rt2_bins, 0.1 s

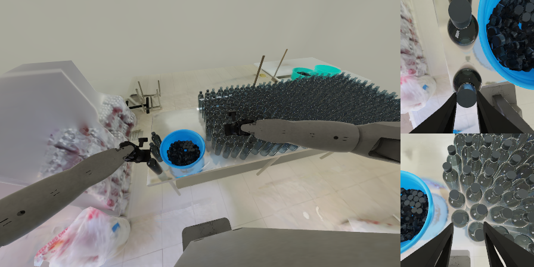R 599 -221 317, 64 0 -77, 0 -100 0, 44. L 546 303 234, 31 -6 -95, -17 -99 0, 27. Base. Head -11 50. Camera 168 46 857, 62 -12 -77, -20 -98 -1

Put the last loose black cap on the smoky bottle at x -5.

0 128 128 128 128 128 128 128 129 127 127 128 129 128 212 128 128 128 128 128
